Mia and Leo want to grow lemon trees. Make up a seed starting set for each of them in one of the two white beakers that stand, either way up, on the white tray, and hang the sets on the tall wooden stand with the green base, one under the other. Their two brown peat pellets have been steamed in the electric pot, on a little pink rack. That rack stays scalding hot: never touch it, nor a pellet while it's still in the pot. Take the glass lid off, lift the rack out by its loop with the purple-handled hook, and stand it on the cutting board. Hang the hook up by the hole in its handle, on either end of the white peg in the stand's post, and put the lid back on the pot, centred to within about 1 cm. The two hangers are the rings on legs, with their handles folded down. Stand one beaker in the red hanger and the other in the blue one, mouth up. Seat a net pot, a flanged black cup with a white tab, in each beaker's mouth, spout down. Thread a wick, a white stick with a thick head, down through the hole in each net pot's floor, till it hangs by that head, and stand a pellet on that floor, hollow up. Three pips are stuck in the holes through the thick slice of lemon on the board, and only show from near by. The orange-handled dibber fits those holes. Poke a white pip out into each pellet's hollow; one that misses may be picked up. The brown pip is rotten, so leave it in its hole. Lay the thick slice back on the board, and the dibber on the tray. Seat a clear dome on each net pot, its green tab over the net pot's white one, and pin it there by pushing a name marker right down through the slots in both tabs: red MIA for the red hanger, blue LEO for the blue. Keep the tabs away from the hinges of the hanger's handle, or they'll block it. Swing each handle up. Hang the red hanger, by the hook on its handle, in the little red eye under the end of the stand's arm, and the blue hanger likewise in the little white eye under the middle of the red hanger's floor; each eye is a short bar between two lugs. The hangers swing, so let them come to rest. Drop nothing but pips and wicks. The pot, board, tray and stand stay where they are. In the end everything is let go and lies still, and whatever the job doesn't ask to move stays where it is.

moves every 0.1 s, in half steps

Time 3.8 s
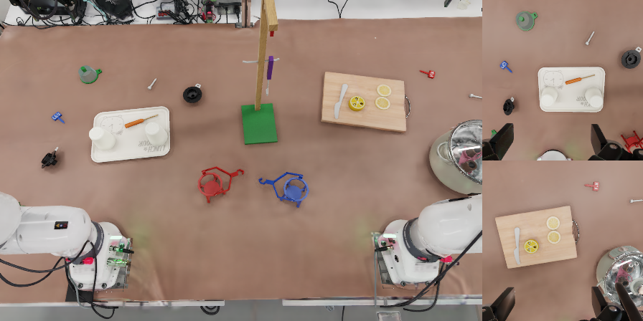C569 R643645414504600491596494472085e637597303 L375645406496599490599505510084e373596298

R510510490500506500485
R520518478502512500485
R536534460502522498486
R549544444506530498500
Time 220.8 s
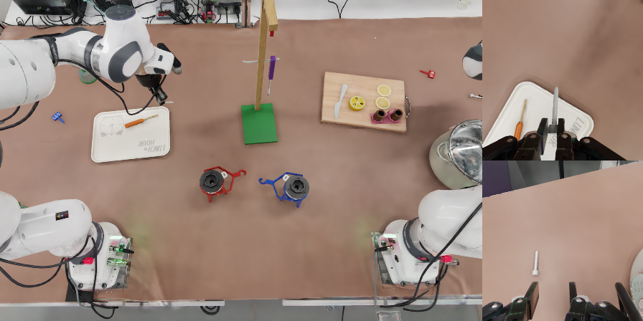C569 R722724413550586491477504403036e655608320 L426717389499600495561497421012e380596297

R522536544492502482500 L524462472494512524490
R522542544492502480500 L526462470494512524490
R522546544492502478500 L526462466494512526490
R524552544492502476500 L530462456492514530490
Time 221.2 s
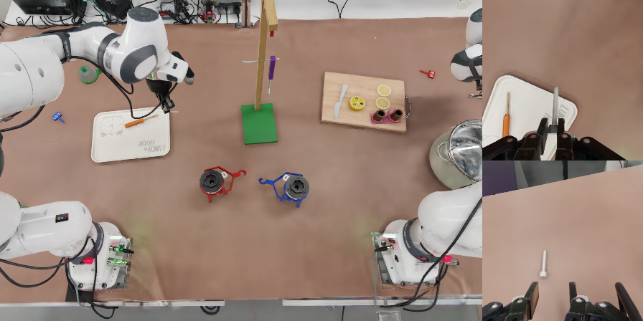C569 R723734419557582490478503402036e656615330 L432714379489599489553496415012e382596296

R520538536492502480500 L524466476498510524490
R520536532492502480500 L528468474498512526490
R520530528492502480500 L530470472496514528490
R520532526494502480500 L538470462494516530490
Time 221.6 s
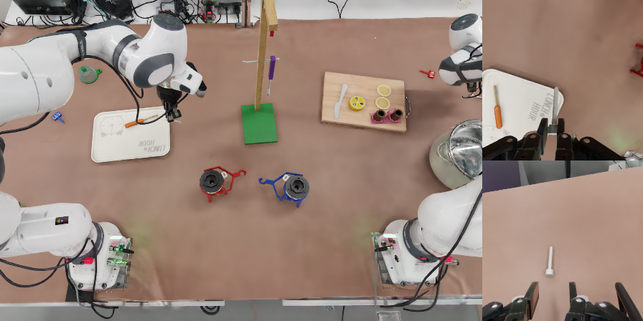C569 R724743424562578488479501402036e656623337 L436711369477596486545497411012e384596295

R518520520494502482500 L534476480498510524490
R516514516496502484500 L542482480498510522490
R516508514496502484500 L542486478496512524490
R516504514496502484500 L548486468494514528490
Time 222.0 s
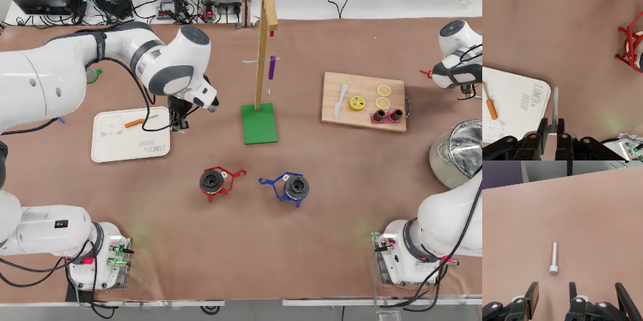C569 R725749426565575487480501402036e656628342 L441708359466593484538498407012e386596295

R514496510496502486500 L544490486498510522490
R512490508496502488500 L548492484498510524490
R510482506498502490500 L550492480498512526490
R510478504498502490500 L554492471498514528490
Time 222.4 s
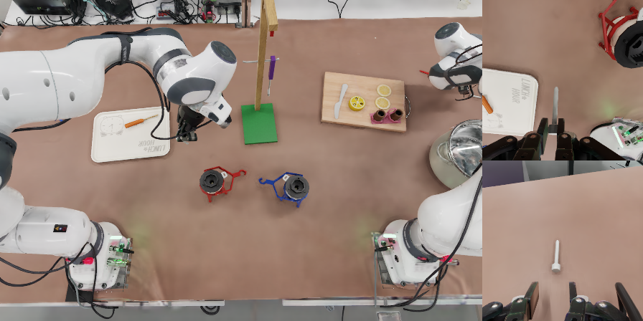C569 R726751427566574487480500402036e656631343 L447707349455588484529498404012e389598300

R510476502498502490500 L550494486500510522490
R510476500498504490500 L552498484502512522490
R506480500498502492500 L552498482502512524490
R502488500 L558498473502514528490
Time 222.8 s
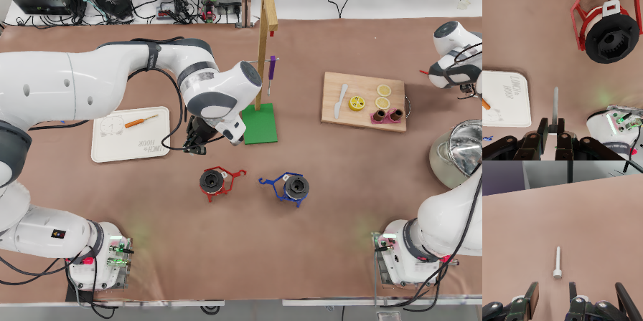C569 R727749427569571486480500402036e654631344 L453707340444582486521497402012e394602306

R500494500 L552500486504510522490
L558506485504510524490
L558508483506512526490
L562510479506514528490
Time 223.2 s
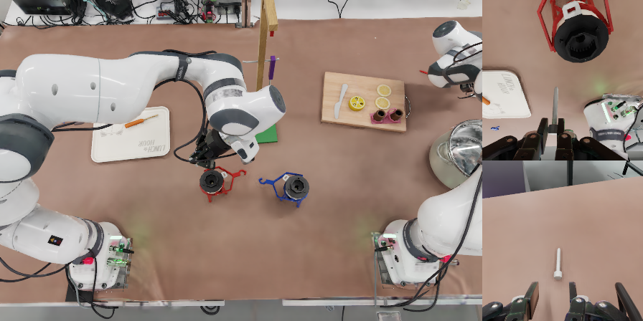C569 R727748427570570485479500402036e654631344 L459706330434575490512497401012e401607311

L556512491506510522490
L552516494508508520490
L546518504510504518490
L540516508510504518490
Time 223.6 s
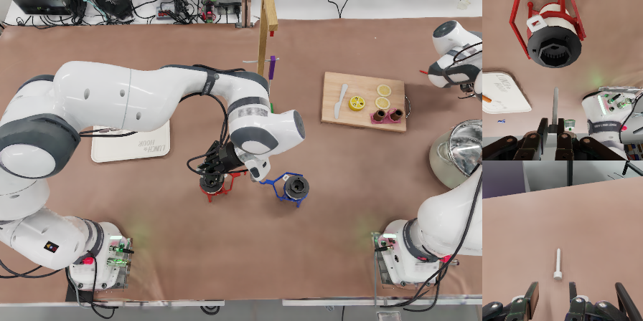C569 R727748427570570485479500402036e654631344 L464707323427569494504495400012e410613314

L540516512510504516490
L536516514512502514490
L530514522512500510490
L526518528512498508490
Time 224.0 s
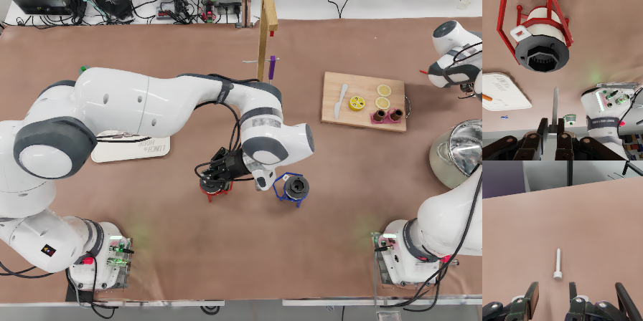C569 R727748427570570485479500402036e654631344 L467709319424565496501495400012e415617315

L522520534514498506490
L520522534514496506490
L520526532514498506490
L520528530514498506490
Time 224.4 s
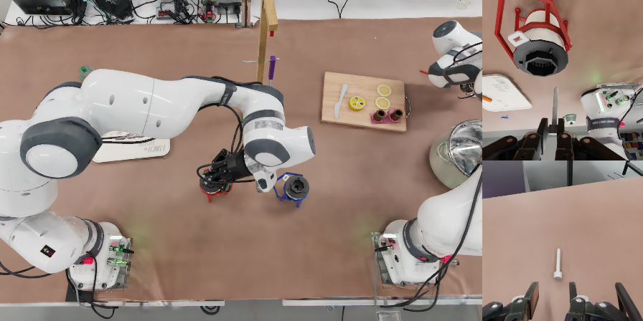C569 R727748427570570485479500402036e654631344 L467710319423564496501494400012e417618315

L520524532514498506490
L520520532514496506490
L520514534514496504490
L518512536514496504490
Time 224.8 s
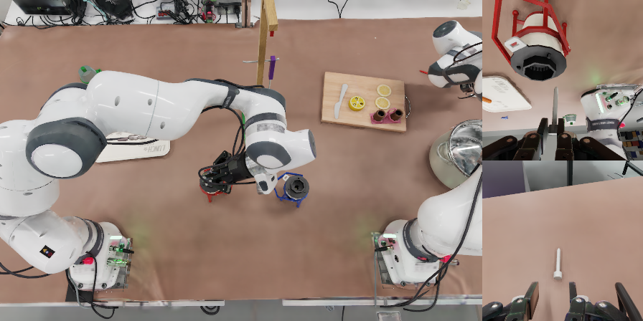C569 R727748427570570485479500402036e654631344 L468712318423563496500494400012e418620315

L516510536514496504490
L516510536514498504490
L516510530512498502490
L516508520506498502490
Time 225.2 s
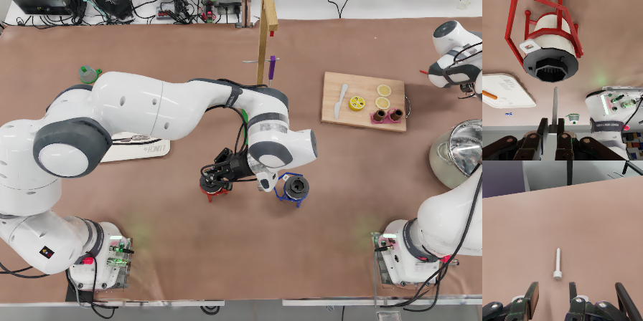C569 R727748427569570485479500402036e654631344 L469713322422562499501499400012e419622316

L512502510e506516512
L506498506
L502496502
L500494498
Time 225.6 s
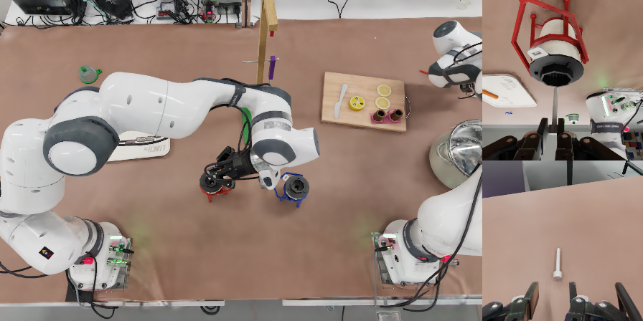C569 R727748427569570485479500402036e654631344 L470714323421561498502500400012e421624317

L498494496
L496494498
L494496500
L494498502
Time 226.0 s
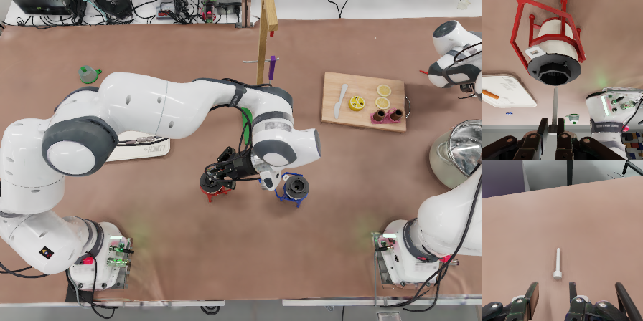C569 R727748427569570485479500402036e654631344 L471713323421562499501500400012e421624317

L494500504
L494502502
L494502500
L496502498
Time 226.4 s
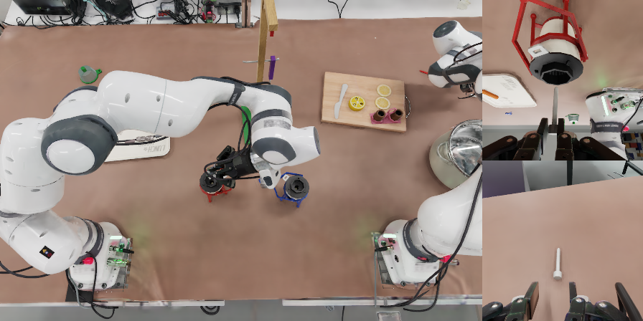C569 R727748427569570485479500402036e654631344 L470713323422562498502500400012e421624318

L496502496
hold
hold
hold
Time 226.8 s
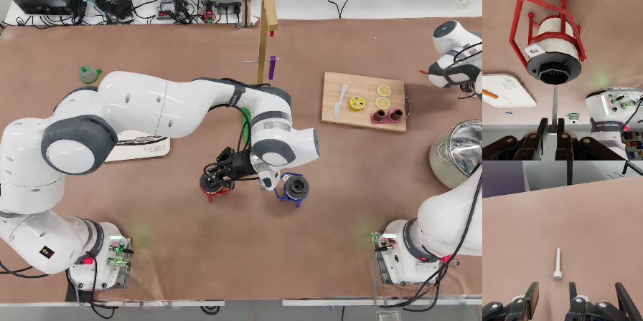C569 R727748427569570485479500402036e654631344 L470713323421561499502500400012e421624318

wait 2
L502506504
L504512504
L506522504
L506530504500498496490
L506538504
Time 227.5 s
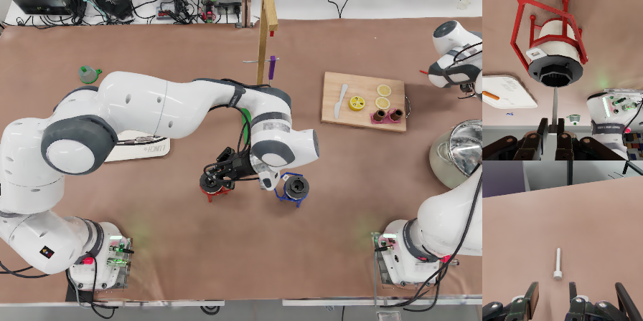C569 R727748427569570485479500402036e654631344 L470715323422562499501500400012e421624318

L504542502
L504536502
L506536500
L508534500
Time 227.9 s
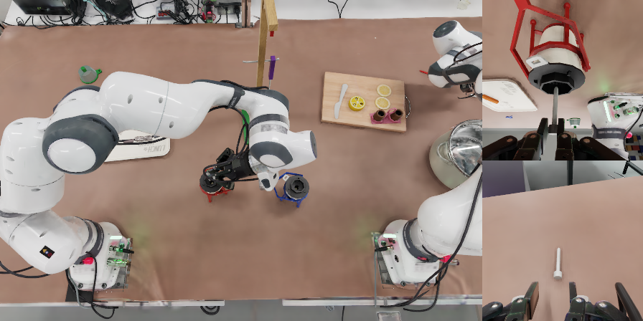C569 R727748427569570485479500402036e654631344 L470718323422563499501501400012e421625319

L508534500
L508534500
L508536498
L508536498
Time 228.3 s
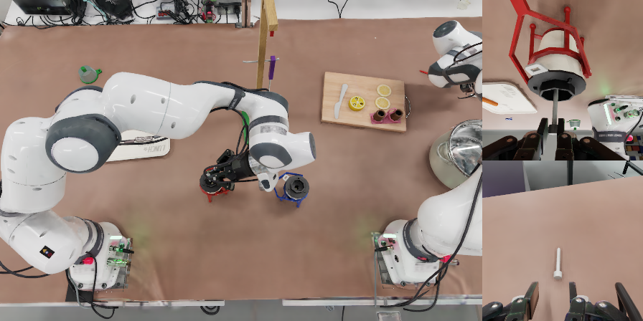C569 R727748427569570485479500402036e654631344 L470720324422563499501500400012e421626319

L508530498
L508524498
L508520500
L508518500
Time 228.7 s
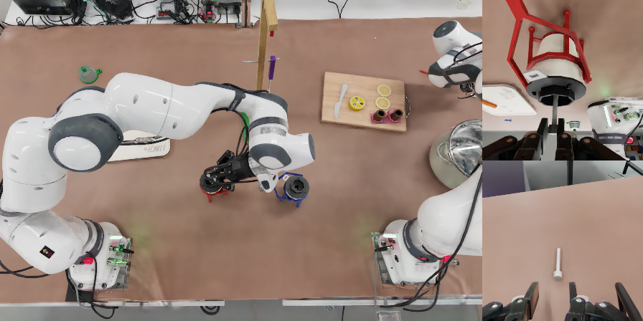C569 R727748427569570485479500402036e654631344 L470722324422563499502500400012e421626320

L508514500
L508510498
L508504498
L508500500
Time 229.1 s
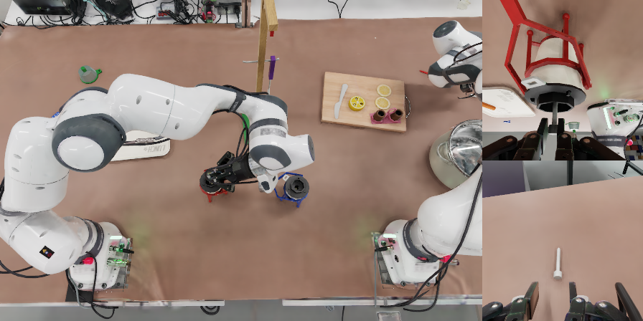C569 R727748427569570485479500402036e654631344 L470724323422563498502500400012e422627320

L508496502
L506496502
L502496502
hold
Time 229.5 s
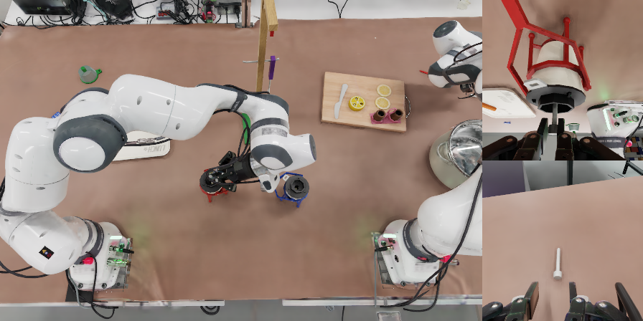C569 R727748427569571485479500402036e654631344 L471724323423563498502500400012e422628320

hold
L496498500
L496498498
L496498500
L496496500
L498496500
hold
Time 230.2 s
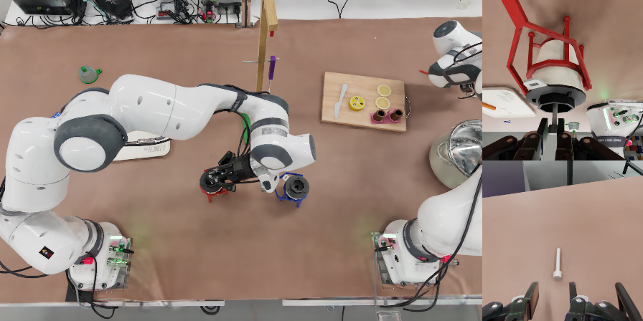C569 R727748427569571485479500402036e654630344 L471724323422563498502500400012e422628320

hold
hold
L500500498
L500502496
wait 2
L500506498
L500510498
L500514498
L500516498
L500518500
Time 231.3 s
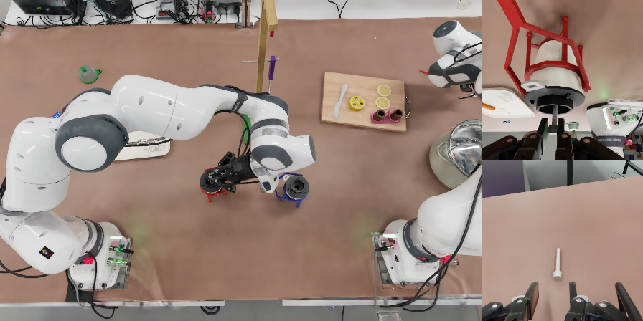C569 R727748427569571485479500402036e654630344 L470725323422562498502499400012e423629320

L502520500
L502516502
L502514502
L504512504
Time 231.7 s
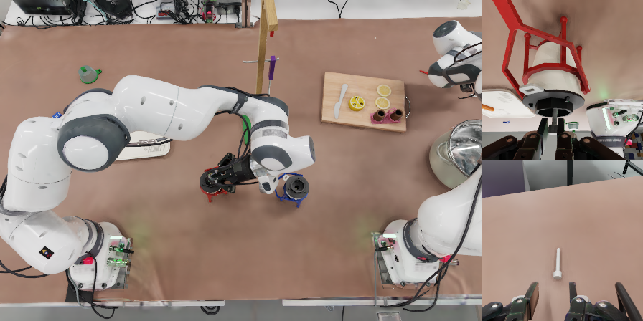C569 R727748427569571485479500402036e654630344 L470726323422562498502499400012e423629321

L504512504
L504512504
L504512504
L504510504
L504510502
L504510502
L504510502
L504510504
L504510504
L504510504
L504504504
L504496504
L506490504
L508484502
L506484502
L502482498
L500482498
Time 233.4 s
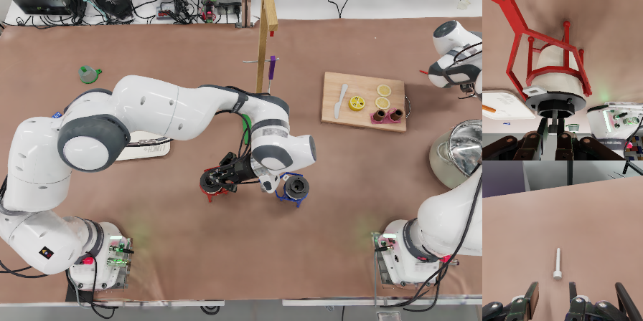C569 R727748427569571485479500402036e654630344 L471726324422563498502500400012e423629320

L498484498
L498484498
L498484498
L498484498
L496484498
L496484498
L494486496
L494488496
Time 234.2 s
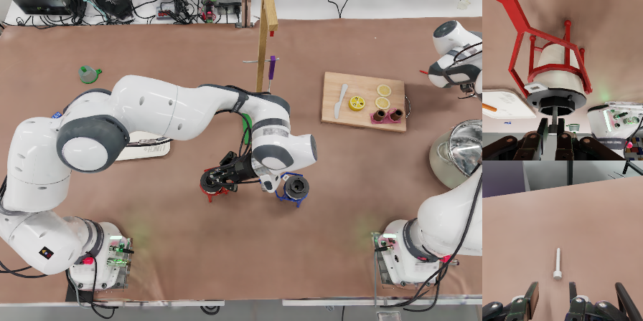C569 R727748427569571485479500402036e654630344 L472725324423563499502501400012e423629320

L494492496
L494496496
L496500494
L496502494
L496502494
L496502494
L496502494
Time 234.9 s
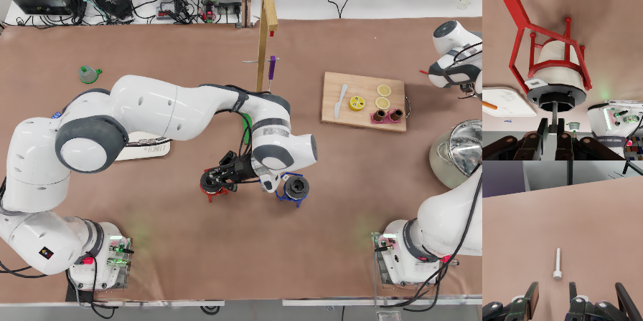C569 R727748427569571485479500402036e654630344 L471724324422563499502501400012e423628320

L496502496
L496502498
hold
hold
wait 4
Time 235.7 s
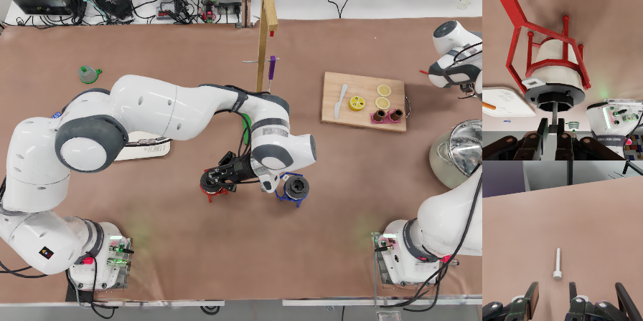C569 R727748427569571485479500402036e654630344 L471724323422563498502500400012e423628320

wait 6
L502502502
L502504502
L502504502
L504504502
L504508502
L504512502
L502516502
L502520502
L502522502
L502524504
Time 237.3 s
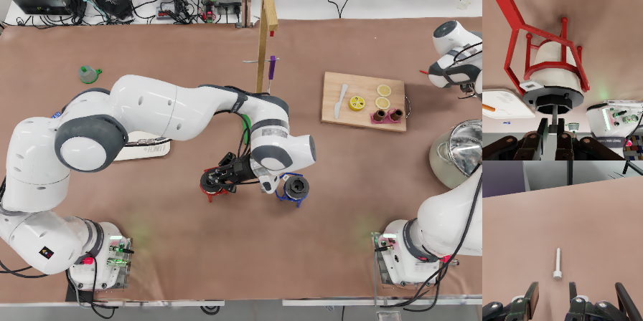C569 R727748427569571485479500402036e654630344 L471725323422563498502499400012e423628320

L502520504
L504518504
L504516504
L506514504
L506514504
L506514504
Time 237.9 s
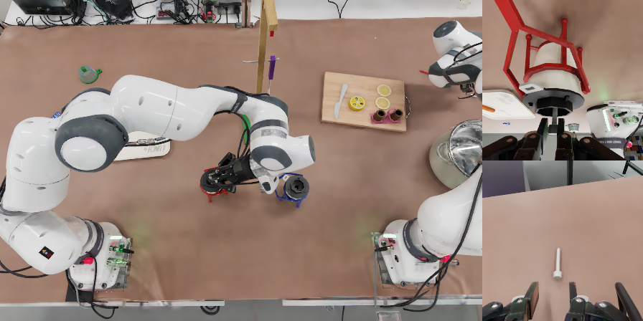C569 R727748427569571485479500402036e654630344 L471726323422563498502499400012e423628320

L504514504
L506512502
L506512502
L506512502
L506512502
L506512502
L506512502
L506512502
L506512502
L506512502
L506504502
L506496502
L502492502
L498486502
L498486502
L498486502
L498486502
L498486502
L498486502
L498486502
L498486502
L498488502
L498490502
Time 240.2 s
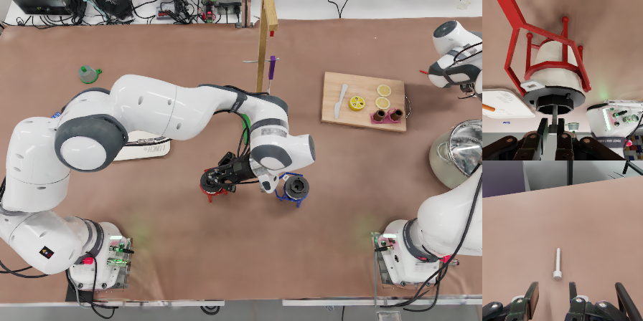C569 R727748427569571485479500402036e654630344 L470725323422563498502499400012e422628320

L498494502
L498496500
hold
hold
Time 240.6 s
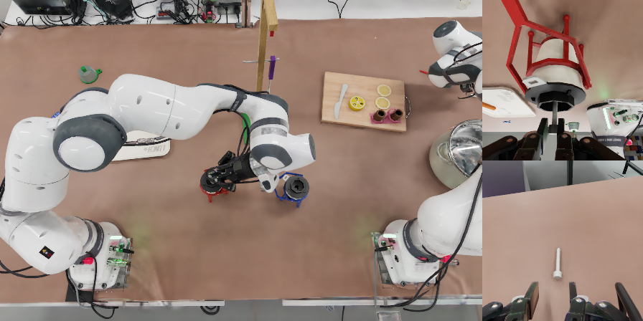C569 R727748427569571485479500402036e654630344 L470724323422563498502500400012e422628320

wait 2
L496504498500502502490
L496504498
L496506498
L496506498
L498510498
L498512500
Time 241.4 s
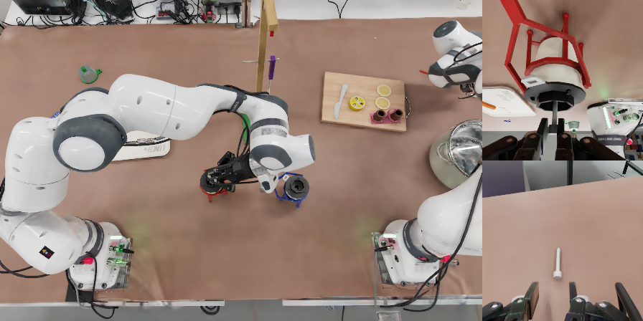C569 R727748427569571485479500402036e654630344 L470724323422562498502500400012e422628320

L500516500
L500520500
L502524500
L502526502
L504526502
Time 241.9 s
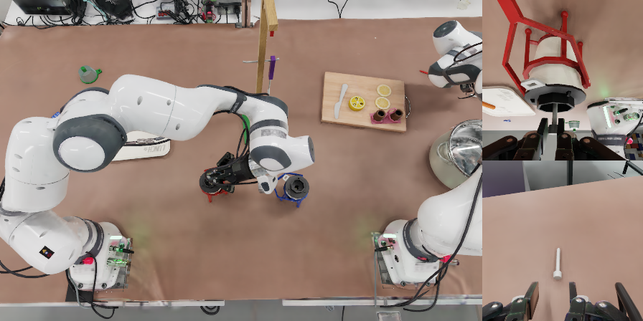C569 R727748427569571485479500402036e654630344 L469724323421562498502500400012e422628320

L504526504
L506524504
L506524504
L508524502
L508524502
L506522502
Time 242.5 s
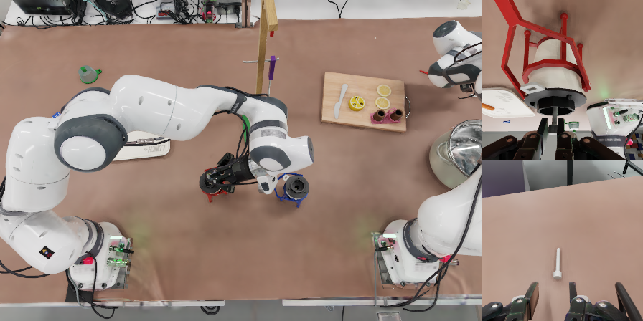C569 R727748427569571485479500402036e654630344 L469725323422562498502499400012e422628320

L506516504
L506514502
L504514500
L504514500
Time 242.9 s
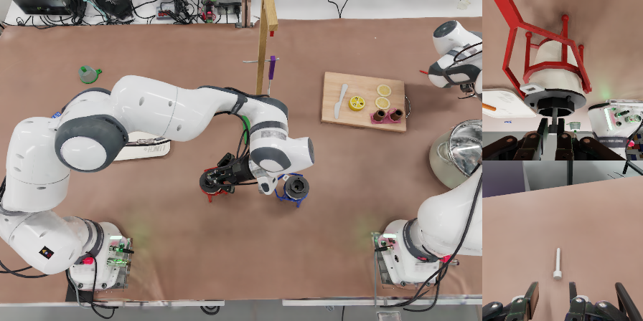C569 R727748427569571485479500402036e654630344 L470726323422562499501500400012e423628320

L502512502
L502512502
L502512502
L502512502
L502512502
L502512502
L502512502
L502512502
L504502502
L504492502
L504480502
L504468502
L504456502
L504446502
L504434500
L502424498
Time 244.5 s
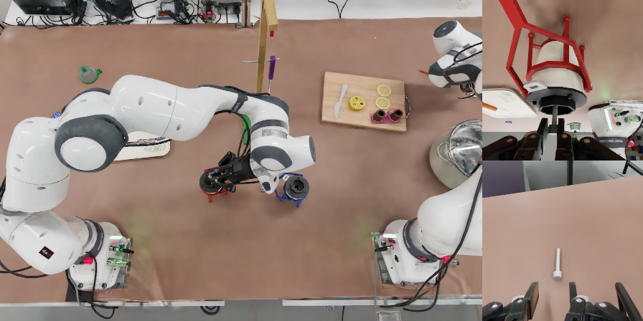C569 R727748427569571485479500402036e654630344 L471724324422563499501500400012e423628320

L498420498
L496418496
L494430496
L492440494
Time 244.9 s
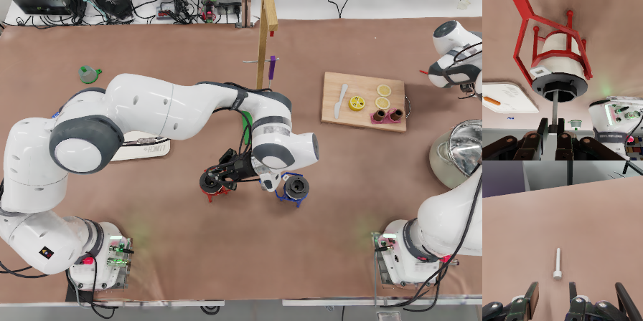C569 R727748427569571485479500402036e654630344 L471719324422563501501502400012e422626319

L492450494
L492456492494498502490
L492456492494498502490
L492456492494498502490
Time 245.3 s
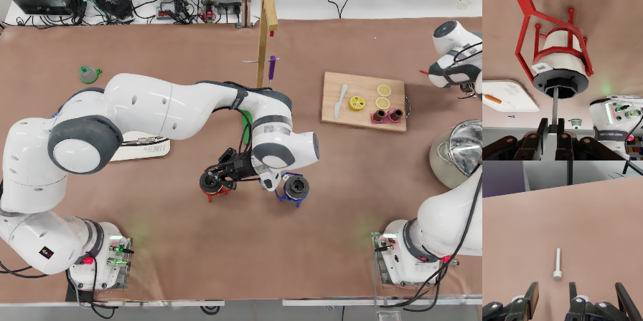C569 R727748427569571485479500402036e654630344 L471718324422562501501502400012e422626318

L494462490494498502490
L494472494
L496486496
L496496498
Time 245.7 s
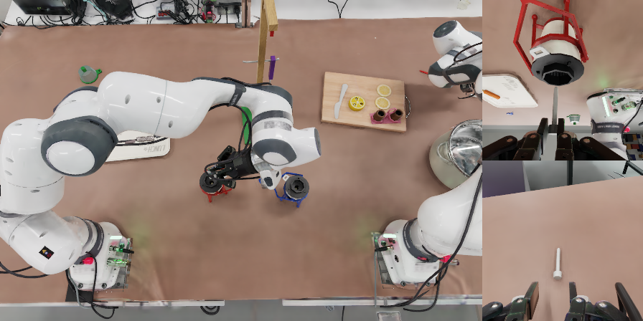C569 R727748427569571485479500402036e654630344 L471713323422562499502501400012e421624317

L496504498
L498508498
L498508498
L498508498
L498508498
L498508498
L500506498
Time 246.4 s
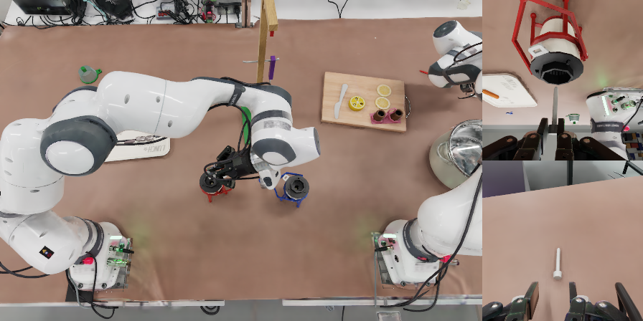C569 R727748427569571485479500402036e654630344 L470713323421562499502500400012e421624317

L502506500
L502504500
L502504500
L504502502
L504502502
L504502502
L504502502
L504510500
L504520500
L504530500
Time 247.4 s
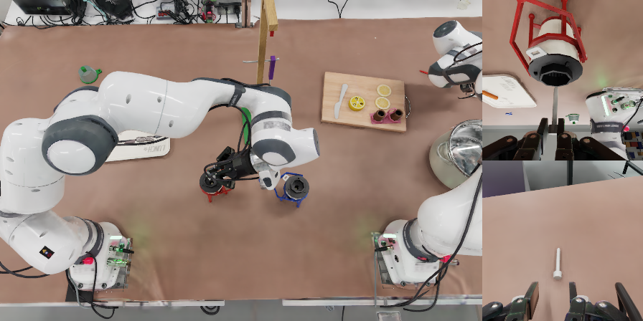C569 R727748427569571485479500402036e654630344 L470714323421562498502499400012e421624318

L504536502
L502538502
L500536506
L500526508506500498490
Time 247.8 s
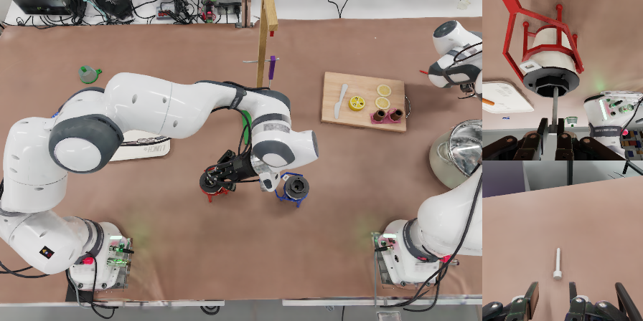C569 R727748427569571485479500402036e654630344 L470719322421562496502497400012e422627319

L500522508508500498490
L500520510508502498490
L498520510508502500490
L498522510508502500490
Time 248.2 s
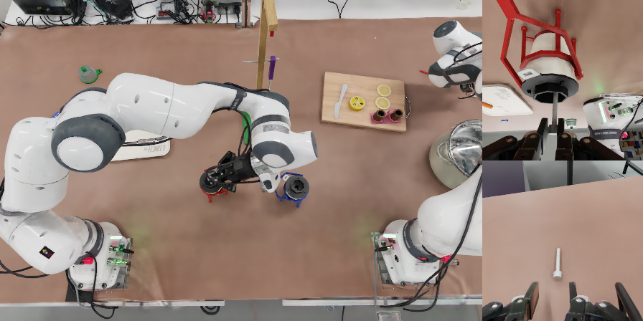C569 R727748427569571485479500402036e654630344 L471721322422562495503496400012e422627320

L498526512510502500490
L498524512510502500490
L498520512510502500490
L498514514510504500490
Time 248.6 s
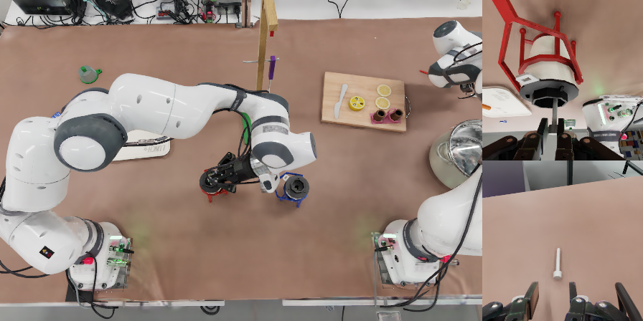C569 R727748427569571485479500402036e654630344 L471722321422562495504496400012e422628320

L500514514510504500490
L500514514510504500490
L500514514510504500490
L500514514508504500490
L498514514508504498490
L498514514506502498490
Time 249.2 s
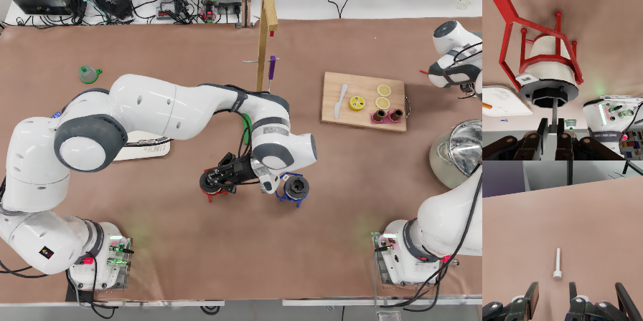C569 R727748427569571485479500402036e654630344 L471722321422562496503498400012e423628320

L498514514506502498490
L498514514506502498490
L498514514506502498490
L498514514506502498490
L498514514506504498490
L498502514506504498490
L498492514506504498490
L498482514506504498490
L498470514506504498490
L498460512506502498490
L498448510
L498440510
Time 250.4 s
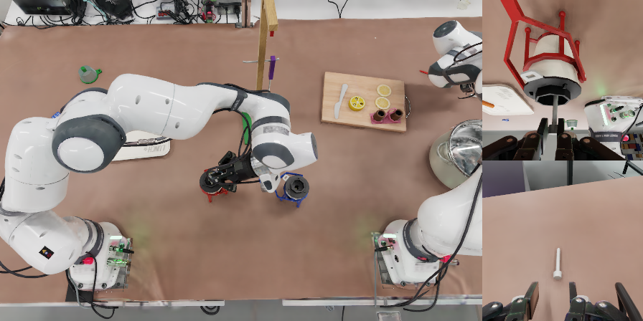C569 R727748427569571485479500402036e654630344 L471721322422563497503499400012e422627319

L496436508
L494444504
L494454502
L494464502
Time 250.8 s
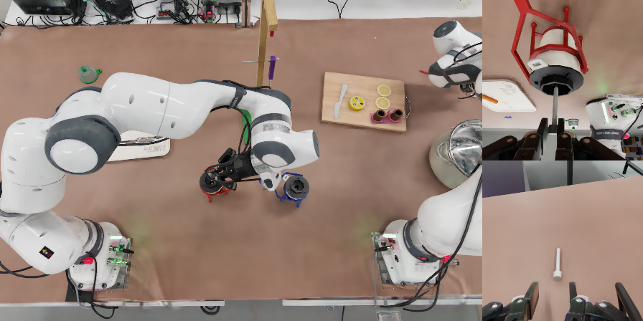C569 R727748427569571485479500402036e654630344 L471717323423563499503501400012e421625318

L494470500
L492470500
L496474500
L498480500
